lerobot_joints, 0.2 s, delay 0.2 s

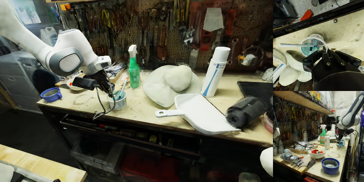R joints -15 4 -17 -144 -6 165 -10, 455 -286 62, 22 -18 -96, 31 94 -11, 9. Camera -18 -596 434, 79 27 -55, 28 -96 -7
{"j1.pos": -14.7, "j2.pos": 4.4, "j3.pos": -17.0, "j4.pos": -144.0, "j5.pos": -6.3, "j6.pos": 165.0, "j7.pos": -9.6, "grip.pos": 11}

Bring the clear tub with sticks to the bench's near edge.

{"j1.pos": -14.8, "j2.pos": 4.6, "j3.pos": -17.0, "j4.pos": -145.7, "j5.pos": -5.8, "j6.pos": 167.2, "j7.pos": -10.0, "grip.pos": 0}
